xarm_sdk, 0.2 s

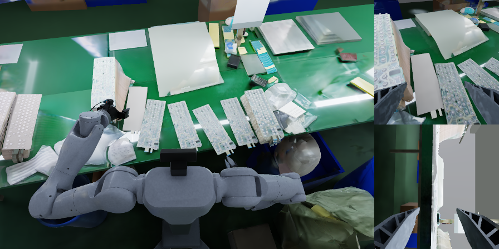R 280 -266 10, 91 40 0, 0 0 100, 51. L 450 293 283, 76 -23 -60, -27 -96 3, 83. Camera -198 -6 1216, 51 -3 -86, -2 -100 2
right.set_servo_cartesian([279.7, -266.5, 9.5, 90.1, 0.2, 113.8])
right.set_gripper_position(530)
left.set_servo_cartesian([449.7, 292.9, 282.6, 177.3, -53.0, -13.6])
left.set_gripper_position(850)

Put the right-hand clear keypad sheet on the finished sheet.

right.set_servo_cartesian([279.6, -265.5, 5.4, 89.9, 0.2, 113.7])
right.set_gripper_position(513)
